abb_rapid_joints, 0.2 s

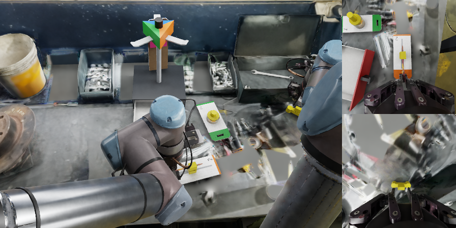R joints 62 -65 107 -146 -92 10, 619 -503 59, 20 -15 -97, 61 79 0, 40. L joints 33 -77 121 -136 -91 -161, 377 -29 48, 1 -4 -100, -97 -26 0, 10. Camera 5 3 847, 59 -4 -81, -3 -100 3
T_ROB_R: MoveAbsJ [61.9,-64.9,106.5,-145.9,-92.2,10.0], vmax, fine, tool0;
T_ROB_R: g_MoveTo 39.9;
T_ROB_L: MoveAbsJ [33.5,-76.8,120.8,-136.5,-91.0,-161.0], vmax, fine, tool0;
T_ROB_L: g_MoveTo 10.0;

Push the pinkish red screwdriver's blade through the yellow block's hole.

T_ROB_L: MoveAbsJ [33.1,-75.7,119.2,-136.1,-90.9,-161.4], vmax, fine, tool0;
T_ROB_L: g_MoveTo 0.2;
